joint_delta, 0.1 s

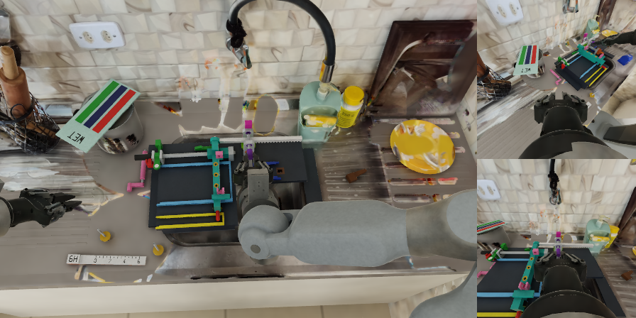R joints -138 -56 83 119 123 18 63, 587 -108 134, 86 2 -51, 2 -100 -1, 14. L joints -116 -20 162 -114 -89 36 21, 467 302 163, 48 -39 -79, -63 -77 0, 22. Camera 126 -62 952, 48 -2 -88, -4 -100 0

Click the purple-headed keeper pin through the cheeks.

R499498503488505493492486
